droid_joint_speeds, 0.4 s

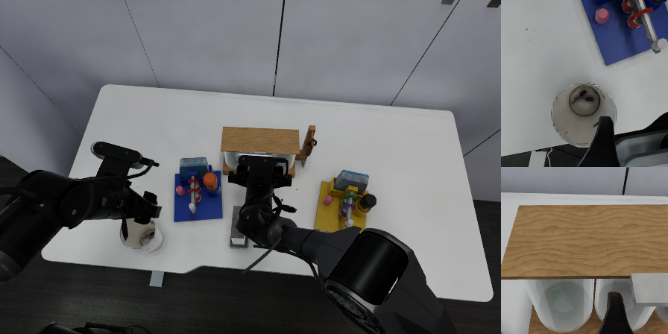R joints 55 137 -80 80 -46 -43, 424 29 163, 86 3 -50, 3 -100 -1, 54. L joints -10 68 -44 2 49 -2, 255 257 290, 31 -6 -95, -18 -98 0, 56. Camera 83 24 858, 42 4 -91, 9 -100 0

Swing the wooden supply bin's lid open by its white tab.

[-0.04, 0.07, -0.10, -0.01, 0.03, -0.03, 0.46, 0.00, 0.00, 0.00, 0.00, 0.00, 0.00, 0.44]
